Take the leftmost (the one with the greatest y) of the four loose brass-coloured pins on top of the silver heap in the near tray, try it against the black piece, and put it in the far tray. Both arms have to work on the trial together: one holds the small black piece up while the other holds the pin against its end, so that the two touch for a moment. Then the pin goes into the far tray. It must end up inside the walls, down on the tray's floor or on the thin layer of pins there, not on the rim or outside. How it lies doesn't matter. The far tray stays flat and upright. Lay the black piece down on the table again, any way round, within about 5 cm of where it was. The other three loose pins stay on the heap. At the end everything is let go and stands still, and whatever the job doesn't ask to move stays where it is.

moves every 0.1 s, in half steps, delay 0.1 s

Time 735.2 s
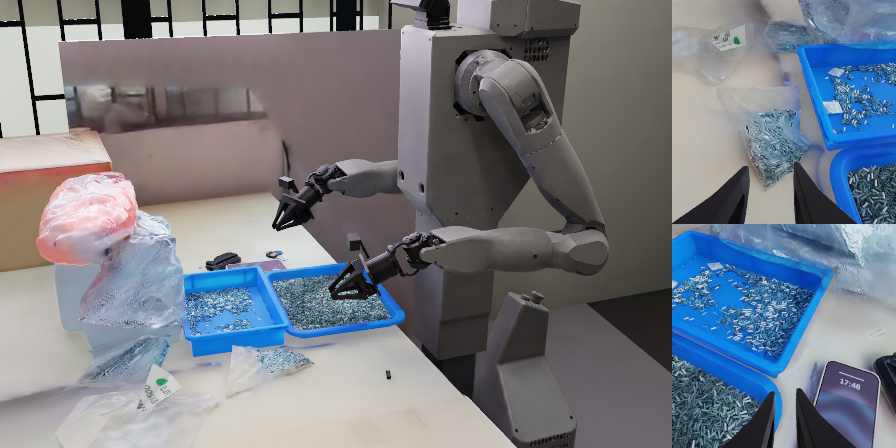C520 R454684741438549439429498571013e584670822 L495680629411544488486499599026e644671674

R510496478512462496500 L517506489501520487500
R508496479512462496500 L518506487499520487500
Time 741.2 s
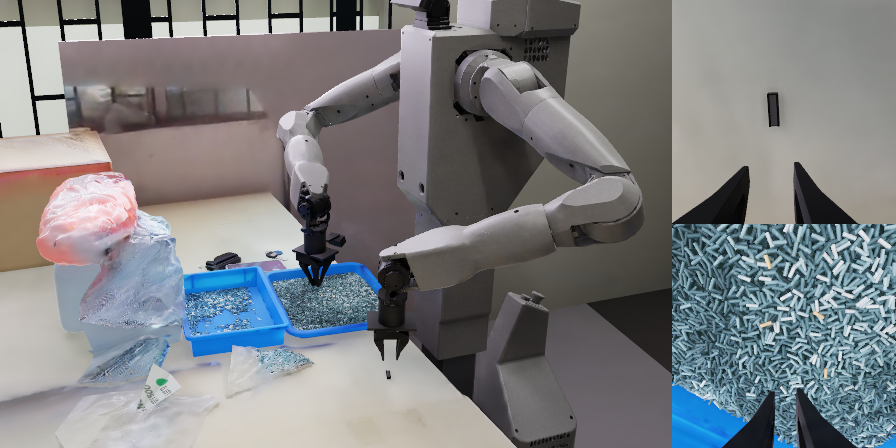C520 R485706694502600503580501439013e470632799 L527707605500599512600501499026e630619587

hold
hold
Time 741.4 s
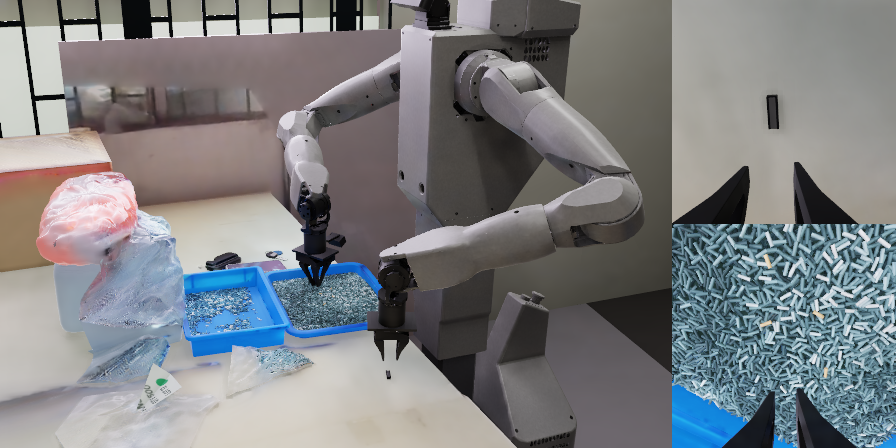C520 R485706694502600503580500439013e470632798 L527708606500599512600501499026e630619587

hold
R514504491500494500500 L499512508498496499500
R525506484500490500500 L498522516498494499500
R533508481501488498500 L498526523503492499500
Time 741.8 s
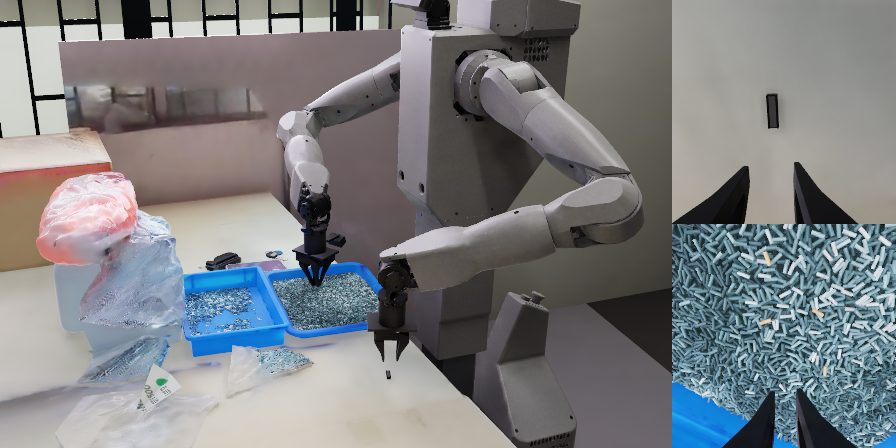C520 R485706693501600503580501441013e470632798 L528709606500599511600500500026e630620588

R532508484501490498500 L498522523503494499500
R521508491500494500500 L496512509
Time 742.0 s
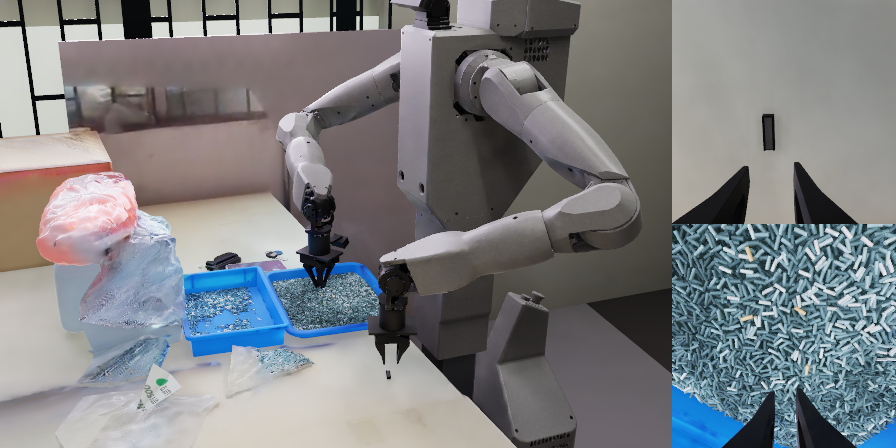C520 R488706691502600503583500444013e470633795 L528712609500599512600500502026e630623589

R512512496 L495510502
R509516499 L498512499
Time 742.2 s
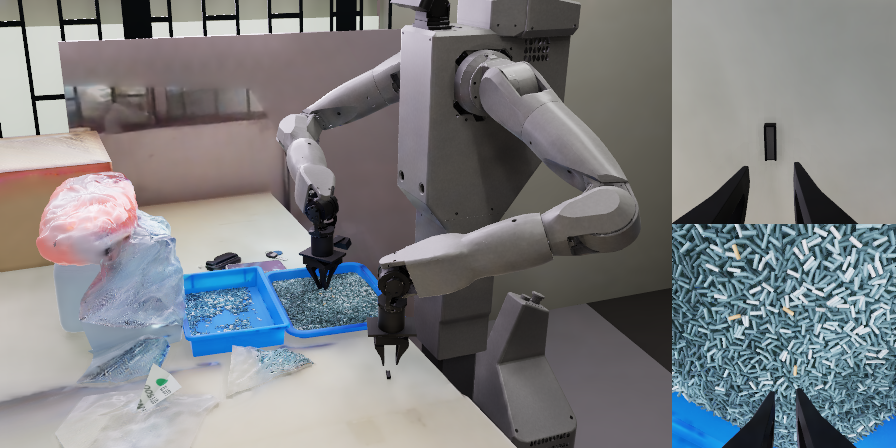C520 R489706690501600503584500445013e470634794 L528713610500599512600500503026e630625590

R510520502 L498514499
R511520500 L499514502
